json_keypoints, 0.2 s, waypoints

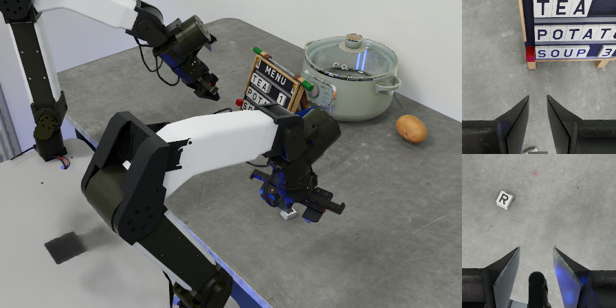R 236 -282 101, 32 10 -94, 29 -96 0, 37. L 344 116 120, 57 -8 -82, -14 -99 0, 19. Camera -263 -715 736, 49 62 -61, 78 -62 0
{"right": {"points": [197.6, -293.4, 213.7, 228.0, -254.6, 100.6, 244.4, -309.5, 100.7]}, "left": {"points": [275.7, 126.0, 217.9, 341.5, 96.6, 119.9, 347.0, 135.7, 119.8]}}

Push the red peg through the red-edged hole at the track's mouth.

{"right": {"points": [198.0, -293.4, 213.5, 228.3, -254.5, 100.4, 245.0, -309.4, 100.5]}, "left": {"points": [273.5, 127.4, 216.9, 338.9, 99.7, 118.3, 343.9, 138.1, 118.5]}}
